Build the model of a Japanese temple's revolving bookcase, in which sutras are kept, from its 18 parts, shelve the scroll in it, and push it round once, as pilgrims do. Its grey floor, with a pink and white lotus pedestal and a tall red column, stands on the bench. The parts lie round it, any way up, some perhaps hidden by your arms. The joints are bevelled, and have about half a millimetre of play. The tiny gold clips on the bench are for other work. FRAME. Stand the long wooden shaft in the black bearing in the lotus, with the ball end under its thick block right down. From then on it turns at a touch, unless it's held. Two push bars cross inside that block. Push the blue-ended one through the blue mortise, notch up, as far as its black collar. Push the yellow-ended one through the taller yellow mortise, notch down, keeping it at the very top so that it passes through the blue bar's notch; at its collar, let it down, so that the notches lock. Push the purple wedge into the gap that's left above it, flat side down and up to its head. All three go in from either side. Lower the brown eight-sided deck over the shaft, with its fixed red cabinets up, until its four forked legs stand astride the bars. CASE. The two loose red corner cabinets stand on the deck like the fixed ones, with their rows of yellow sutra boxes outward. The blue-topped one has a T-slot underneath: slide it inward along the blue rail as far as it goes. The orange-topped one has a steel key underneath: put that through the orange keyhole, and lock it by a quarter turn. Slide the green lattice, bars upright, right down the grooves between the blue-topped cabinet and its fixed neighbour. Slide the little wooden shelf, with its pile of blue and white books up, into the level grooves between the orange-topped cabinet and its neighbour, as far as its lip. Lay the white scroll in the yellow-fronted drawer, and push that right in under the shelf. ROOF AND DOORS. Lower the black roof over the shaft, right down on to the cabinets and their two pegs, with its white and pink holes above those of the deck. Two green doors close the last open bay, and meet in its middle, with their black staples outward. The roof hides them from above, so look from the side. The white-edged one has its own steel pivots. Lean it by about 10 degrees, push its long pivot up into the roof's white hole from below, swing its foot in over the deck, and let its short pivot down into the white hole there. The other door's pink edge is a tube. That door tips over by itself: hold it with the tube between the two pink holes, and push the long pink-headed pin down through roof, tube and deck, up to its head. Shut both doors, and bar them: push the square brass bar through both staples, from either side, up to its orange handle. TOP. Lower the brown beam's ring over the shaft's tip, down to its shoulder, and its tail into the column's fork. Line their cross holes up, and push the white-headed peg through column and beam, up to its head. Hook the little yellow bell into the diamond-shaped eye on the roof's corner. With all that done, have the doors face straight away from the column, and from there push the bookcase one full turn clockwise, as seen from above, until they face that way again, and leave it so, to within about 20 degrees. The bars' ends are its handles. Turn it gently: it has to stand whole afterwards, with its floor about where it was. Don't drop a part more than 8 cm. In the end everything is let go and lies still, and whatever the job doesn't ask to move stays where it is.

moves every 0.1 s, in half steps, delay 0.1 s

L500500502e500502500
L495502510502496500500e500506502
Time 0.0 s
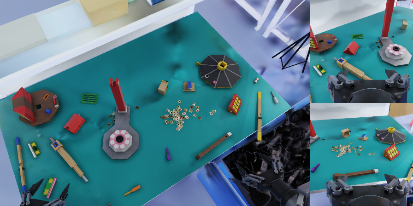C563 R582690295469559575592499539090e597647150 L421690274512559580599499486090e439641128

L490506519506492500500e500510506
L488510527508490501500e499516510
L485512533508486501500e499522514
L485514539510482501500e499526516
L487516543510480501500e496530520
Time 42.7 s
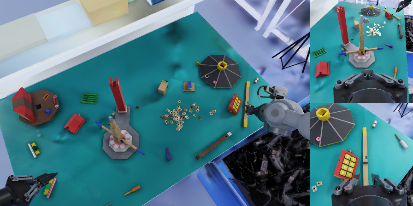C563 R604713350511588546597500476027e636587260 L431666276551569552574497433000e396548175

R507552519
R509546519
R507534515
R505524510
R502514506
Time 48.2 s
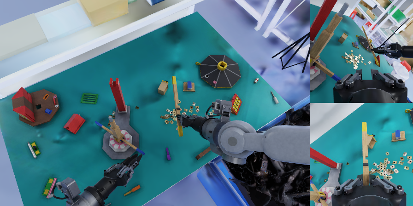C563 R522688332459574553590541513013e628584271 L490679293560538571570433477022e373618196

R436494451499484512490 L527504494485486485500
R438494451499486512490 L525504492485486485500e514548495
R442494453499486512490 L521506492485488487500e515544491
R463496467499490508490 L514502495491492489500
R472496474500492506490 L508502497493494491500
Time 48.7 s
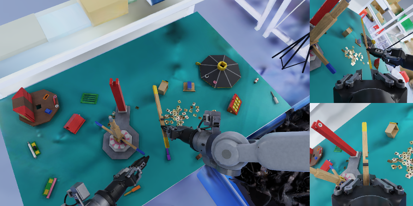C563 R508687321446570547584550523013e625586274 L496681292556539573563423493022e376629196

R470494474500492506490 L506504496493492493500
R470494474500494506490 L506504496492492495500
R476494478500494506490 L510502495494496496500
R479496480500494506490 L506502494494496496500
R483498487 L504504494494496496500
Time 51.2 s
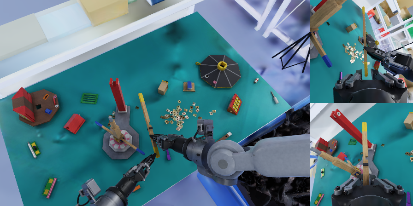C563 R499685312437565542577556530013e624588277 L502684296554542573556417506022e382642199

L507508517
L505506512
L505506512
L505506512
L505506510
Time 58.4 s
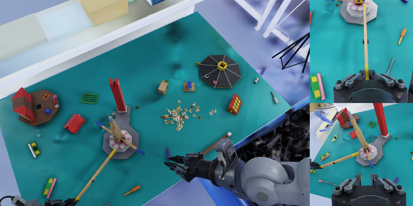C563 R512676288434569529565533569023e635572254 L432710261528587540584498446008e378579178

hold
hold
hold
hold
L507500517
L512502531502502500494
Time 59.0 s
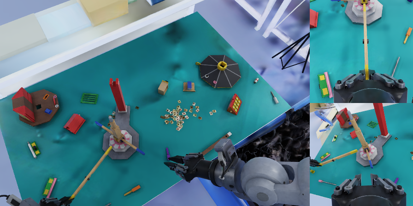C563 R512676288434569529565533569023e635572254 L430710262526588540584499446008e378579177

L510502529
L506502523
L509502519
L509500517
L507500513
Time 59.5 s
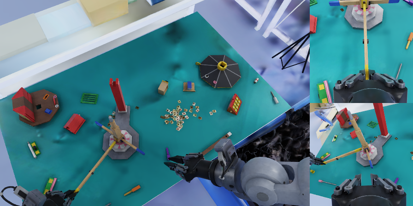C563 R512676288434569529565533569023e635572254 L433710267527587540584500445008e376584180

L505500512
L507500515
L505500512
L503500510
L503500510
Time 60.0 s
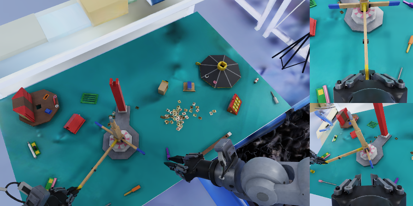C563 R512676288434569529565533569023e635572254 L435710269527587541584500445008e375586182

L505500512
L503500510
L502500506
hold
hold
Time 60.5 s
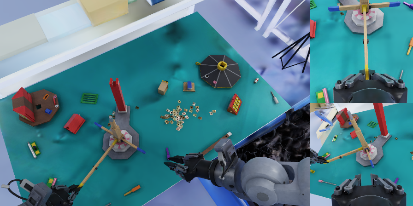C563 R512676288434569529565533569023e635572254 L436710271527587541584500445008e375588183

hold
L504500500
L508500497500496498494
L510500495
L510502495500496500494
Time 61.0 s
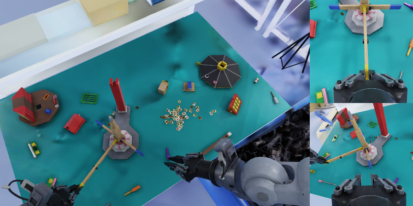C563 R512676288434569529565533569023e635572254 L436710271527587541584499447008e375588183

L510500501
L511500507
L509500511
L507500511
L505500510
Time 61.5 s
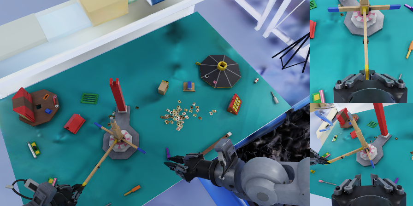C563 R512676288434569529565533569023e635572254 L438710272526587541585499448008e374590184

L505500510
L507500511
L507500511
L504500506
hold
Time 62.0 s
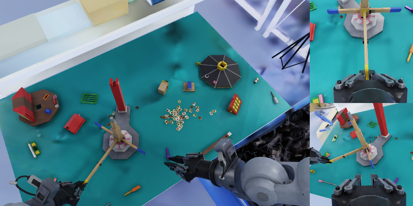C563 R512676288434569529565533569023e635572254 L440710274526587541585499448008e373592186

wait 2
L503500508
L507500517500502498493
L512500527
L516500531
L519498534
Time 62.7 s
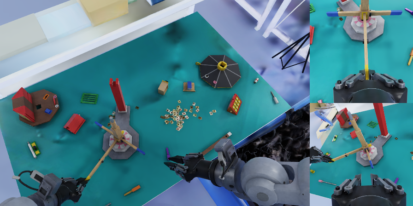C563 R512676288434569529565533569023e635572254 L442710278527587541585499447008e373596189

L519498534
L519500534
L519500534
L520500532
L520500532
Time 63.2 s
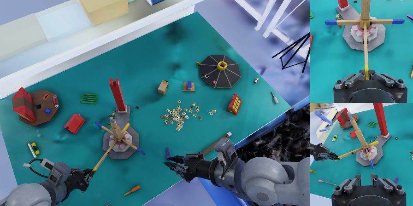C563 R512676288434569529565533569023e635572254 L446710286527587541585499447008e372603196

L520500532
L518500529
L511498519
L509498515
L511500517
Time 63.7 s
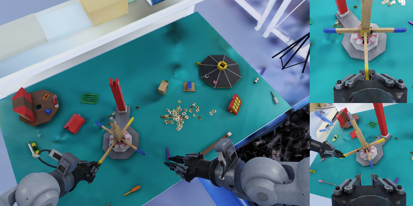C563 R512676288434569529565533569023e635572254 L450710292527587541585499447008e372609202

L511500517
L507500511
L505500508
L505500510
L505500508
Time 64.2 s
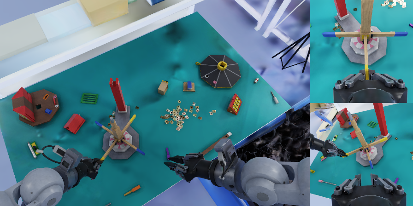C563 R512676288434569529565533569023e635572254 L452710295527587541585499447008e372612205

L505500508e501496518
L505500508e500494520
L503500508
L502500504
hold
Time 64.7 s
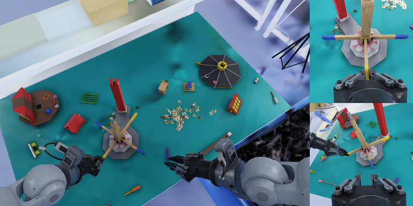C563 R512676288434569529565533569023e635572254 L453710297527587541585499447008e372612208

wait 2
L500502502
L498506502500504502494
L498510502
L498512502
L500508500
hold
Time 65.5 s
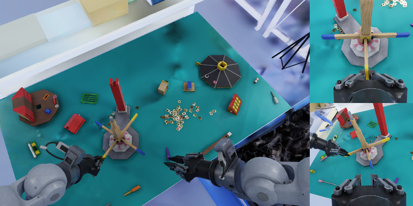C563 R512676288434569529565533569023e635572254 L453712297527587541584499446008e372612208

hold
hold
L500500500500500500514
L500500500500500500507
L500500500500500500505
hold
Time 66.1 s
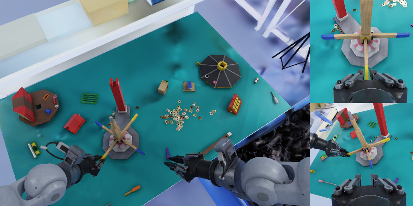C563 R512676288434569529565533569023e635572254 L453712297527587541584499446015e372612208

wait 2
L500490500
L500478500
L500454500
L500436502
L500448504502500500512
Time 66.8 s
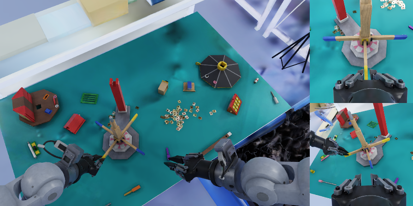C563 R512676288434569529565533569023e635572254 L453707297527588540584499446015e372611207

L500468504502500500512
L498490498500500500509
L498496500
hold
hold
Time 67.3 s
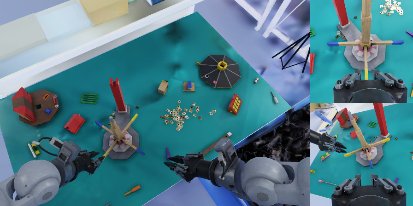C563 R512676288434569529565533569023e635572254 L453701297527587541584500446026e372607206

hold
R499498508e496496504
R496494528506496502500e491492509
R491488558514490505500e487490515
R489484583519484508500e482488523
R490478598521478508500e476484528
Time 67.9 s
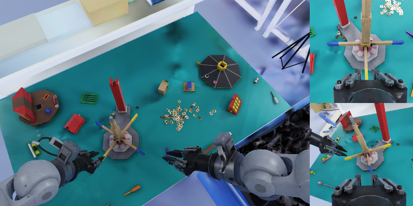C563 R510674294430566528559531574023e633570256 L453701297527587541584499446026e372607206

R494476604526472506500e471482532
R498474604528466504500e467482536
R505476595528460500500e465482537
R515480585526458496500e463482537
R524484574523456492500e461484537
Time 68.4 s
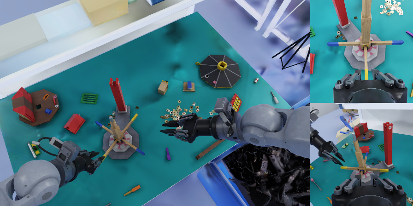C563 R508668315420557516530515594023e625566264 L453701297527587541584499446026e372607206

R533490565521456488500e461486535
R540494557519460485500e463490531
R543498546513464485500e468492528
R541500537509470485500e472494524
R534500531509478487500e479496516
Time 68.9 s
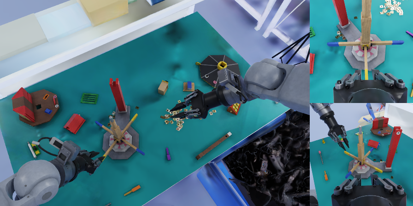C563 R516666325424565494493500600023e617563272 L453701297527587541584499446026e372607206

R522498522507488493500e487498509
R509498511e496500504
R502500504
hold
hold
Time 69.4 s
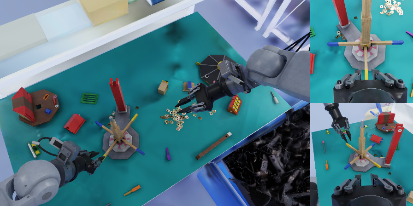C563 R520666328428569491485497599023e614562274 L453701297527587541584499446026e372608208

hold
L526492500496486502500
L552484500490472501500
L578482498492476501500
L578486502494480502500
L574490500494484502500
L572494504496484502500e539510611
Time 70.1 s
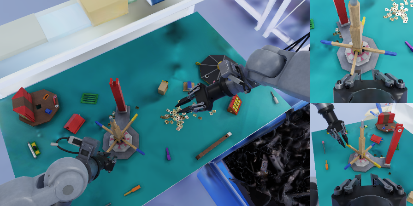C563 R520666329428569491485497599023e614562274 L466699297517591539594497465026e376614226

L574498502496484502500e549504616
L568500499494486504500
L570504502494486502500
L574504504494484502500
L570506502494486502500e573500594
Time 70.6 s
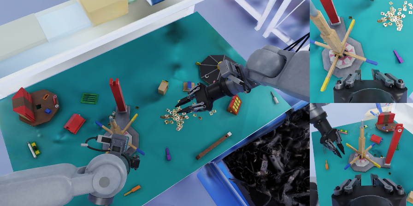C563 R520666329428569491485497599023e614562274 L483699297510593536598497480026e389618252

L570510504496486502500e579488591
L566514505496484504500
L566516501494484502500
L564520501494482502500e587492565
L562524501494482502500e589480563
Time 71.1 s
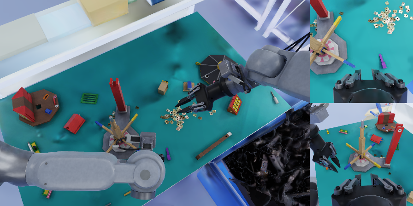C563 R520666329428569491485497599023e614562274 L501702297504594533600497495026e409619272

L554522506496486504500
L536518505496488504500
L526520502496488502500e548480526
L522522502496488502500e542472523
L515518507498492502500
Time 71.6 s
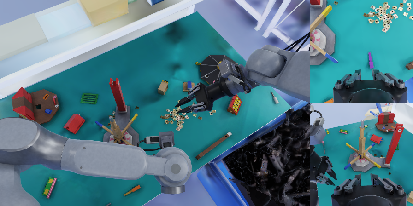C563 R520666329428569491485497599023e614562274 L512707297499596528600498508026e425617282

L516516503496492502500
L512514499496494502500e525494510
L512512497498494500500e523488510
L508510503
L508510501498496502500
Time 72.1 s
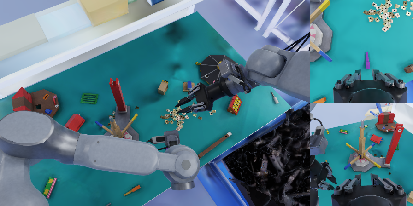C563 R520666329428569491485497599023e614562274 L515710297497596527599499514026e431614285

L510510499
L510510499498496502500
L506506498
L502502498
hold
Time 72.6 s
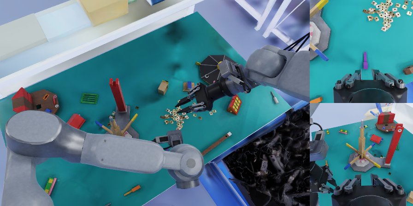C563 R520666329428569491485497599023e614562274 L517712298496597526599500516026e434616285

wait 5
L500524504
L497548508
L495558508
L495552508
L499538508
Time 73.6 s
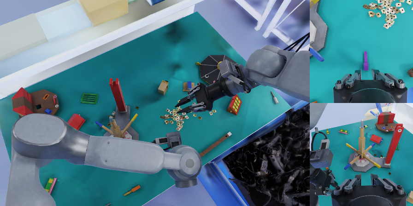C563 R520666329428569491485497599023e614562274 L517720299496597525599500517026e435619285

L500528506
L500516504
L500508502
L500502502500500498474
L500502502500500498474
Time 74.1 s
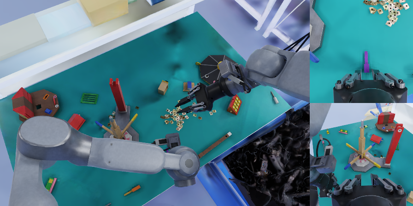C563 R520666329428569491485497599023e614562274 L516725299495597525599500517021e435622284

L500502502500500500484
L500500502500500500490
L500500500500500500490
L500500500500500500490
L500490500
L500478500
L500448502
L500422504
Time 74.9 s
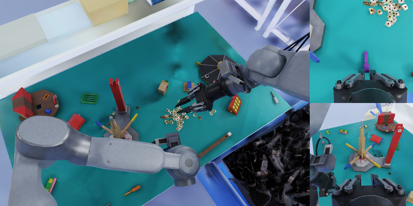C563 R520666329428569491485497599023e614562274 L516722299495597524599500517011e435621285

L502444504
L502478502
hold
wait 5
L487486515508514497490
L472474526519528493490
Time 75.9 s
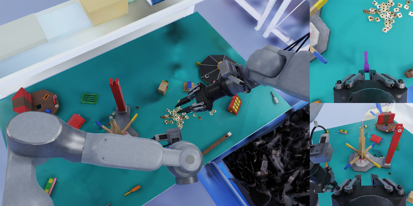C563 R520666329428569491485497599023e614562274 L516713300497597526599499515011e432615285

L462464523521534494490
L465464509516536495490
L466462497514536495490
L465464487513536493490e425444460
L464464471508538495490e420446449
